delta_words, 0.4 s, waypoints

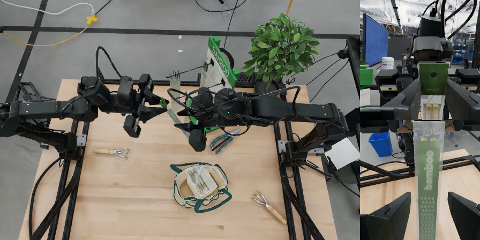R 1 661 303, -88 45 14, 20 9 98, 36. L -41 597 316, 96 -22 -17, -19 -9 -98, 22. Camera 1032, 0 91 42, 100 0 0

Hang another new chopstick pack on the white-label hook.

R right 45 down 16 near 28 ccw 8 tipleft 3 open 1 L left 8 down 26 away 27 tipnear 2 ccw 5 tipleft 7 close 10
